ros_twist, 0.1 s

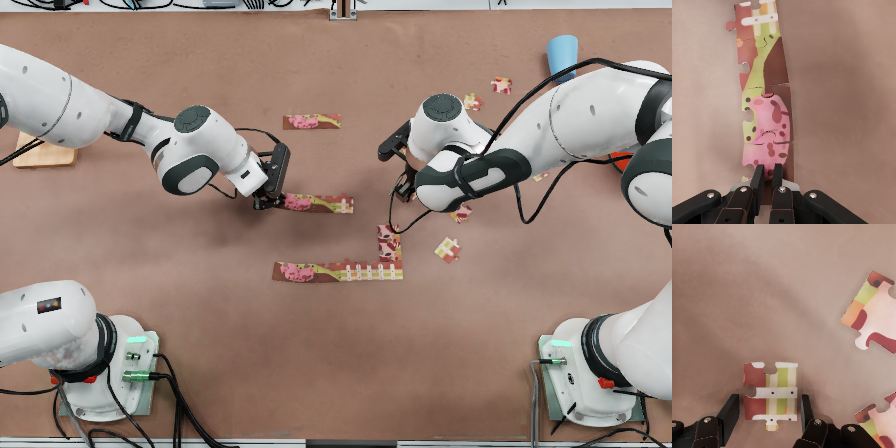R 393 -172 11, 0 0 -100, 71 -71 0, 56. L 368 167 16, -5 -36 -93, -98 18 -1, 12. Camera -87 6 1038, 35 2 -94, 1 -100 -2

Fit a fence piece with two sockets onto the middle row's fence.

right_twist: {linear: {x: 0.000, y: 0.000, z: 0.000}, angular: {x: 0.00, y: 0.00, z: 0.00}}
right_gripper: {position: 0.033}
left_twist: {linear: {x: 0.000, y: 0.000, z: 0.000}, angular: {x: 0.00, y: 0.00, z: 0.00}}
left_gripper: {position: 0.012}
